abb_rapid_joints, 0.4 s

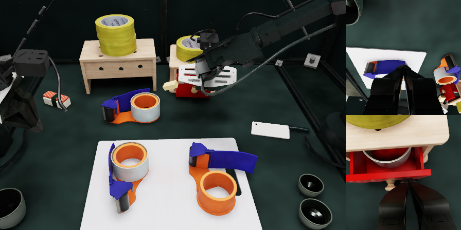R joints -10 13 22 -45 63 111, 182 -106 55, 64 -4 -77, -8 -100 -1, 0. L joints -39 -43 52 21 64 -53, -79 266 141, 6 -44 -90, 99 11 1, 0. Camera -502 23 510, 77 -5 -63, -5 -100 2
T_ROB_R: MoveAbsJ [-9.7,13.4,22.0,-45.3,62.7,110.6], vmax, fine, tool0;
T_ROB_R: g_MoveTo 0.0;
T_ROB_L: MoveAbsJ [-38.6,-42.9,52.1,20.7,63.7,-52.8], vmax, fine, tool0;
T_ROB_L: g_MoveTo 0.0;

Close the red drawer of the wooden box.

T_ROB_R: MoveAbsJ [-16.5,14.7,21.1,-47.2,58.9,105.7], vmax, fine, tool0;
